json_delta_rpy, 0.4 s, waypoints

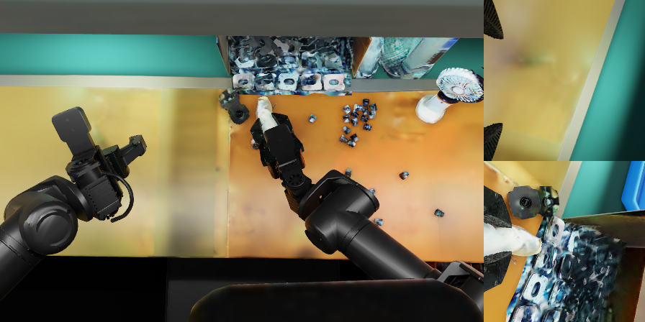R 444 -14 41, 78 23 -58, 36 -93 12, 30. L 357 329 114, 48 21 -85, 39 -92 0, 95. Camera 165 42 988, 19 0 -98, 1 -100 0

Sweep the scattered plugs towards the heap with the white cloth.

{"right": {"position": {"x": -14.6, "y": 7.5, "z": 21.0}, "rotation": {"roll": -0.6, "pitch": 2.0, "yaw": 2.7}, "grip": 0.00}, "left": {"position": {"x": -0.1, "y": 0.0, "z": -0.1}, "rotation": {"roll": 0.0, "pitch": -0.1, "yaw": 0.0}}}
